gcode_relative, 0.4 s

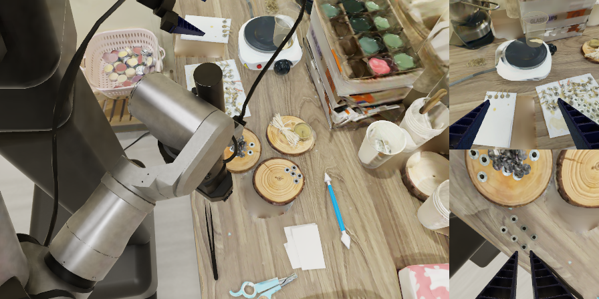R 206 -164 28, 10 10 -99, 70 -71 0, 19. L 248 219 113, 82 -13 -56, -17 -99 -2, 103. Camera 201 -418 682, 7 46 -88, 99 -15 0

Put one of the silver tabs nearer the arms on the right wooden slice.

T1 G91 G1 X-0.6 Y0.4 Z-8.3 A0.0 B0.0 C0.0 S19.5
